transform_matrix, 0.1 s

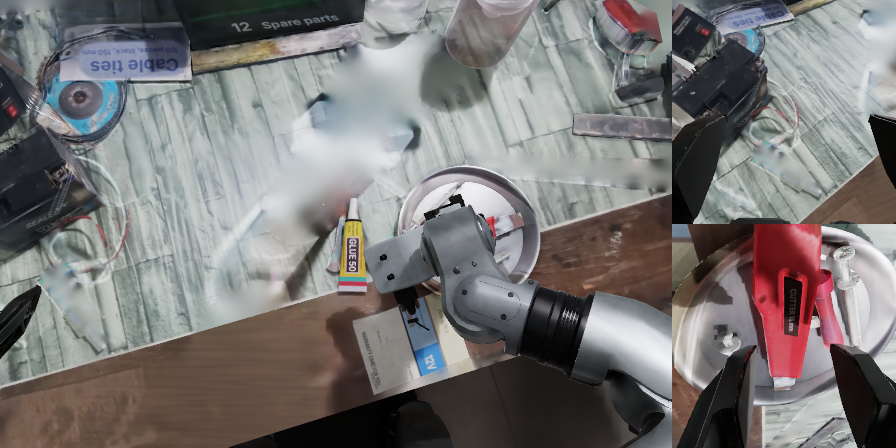R 298 -133 48, 23 -16 -96, 92 36 16, 39. L 219 290 190, 75 -28 -59, -32 -95 5, 82. Camera 159 1 713, 22 -1 -98, 3 -100 1
right matrix: -0.318 0.921 0.226 0.298 0.919 0.357 -0.165 -0.133 -0.233 0.155 -0.960 0.048; gripper: 0.039
left matrix: 0.577 -0.315 0.753 0.219 -0.151 -0.948 -0.281 0.290 0.803 0.048 -0.595 0.190; gripper: 0.082

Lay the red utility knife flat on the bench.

right matrix: -0.328 0.917 0.226 0.298 0.916 0.367 -0.162 -0.135 -0.232 0.154 -0.960 0.039
left matrix: 0.577 -0.315 0.754 0.219 -0.152 -0.948 -0.280 0.290 0.802 0.047 -0.595 0.190
